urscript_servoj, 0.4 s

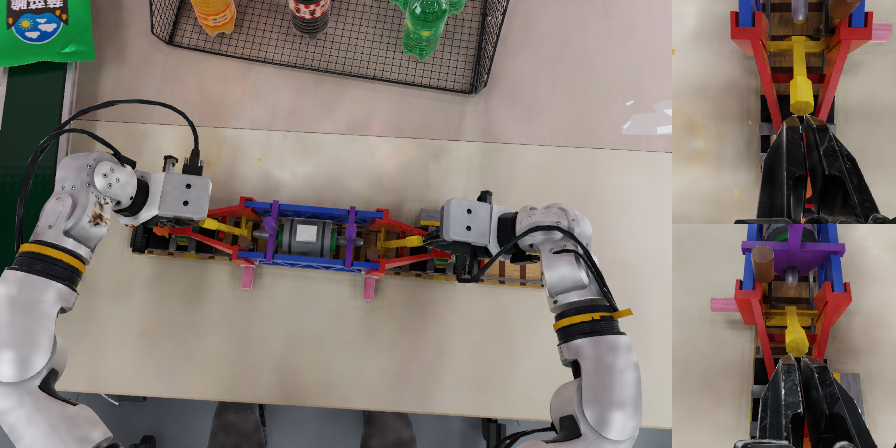R joints -58 -64 53 28 38 -3 76, 325 -147 94, 6 71 -70, 100 -5 3, 3. L joints -86 61 -86 34 -36 2 -75, 342 167 96, 1 -43 -90, -100 5 -3, 2. Camera 139 -29 850, 26 1 -97, 3 -100 0
servoj([-1.0100, -1.1114, 0.9176, 0.4927, 0.6638, -0.0471, 1.3180]) # right
rq_move(247) # right
servoj([-1.4960, 1.0733, -1.4945, 0.5893, -0.6310, 0.0332, -1.3097]) # left
rq_move(248) # left

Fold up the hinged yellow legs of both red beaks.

servoj([-1.0352, -1.0793, 0.9293, 0.3723, 0.6588, 0.0837, 1.2252]) # right
rq_move(250) # right
servoj([-1.5322, 1.0449, -1.4920, 0.4538, -0.6434, 0.1893, -1.2394]) # left
rq_move(251) # left
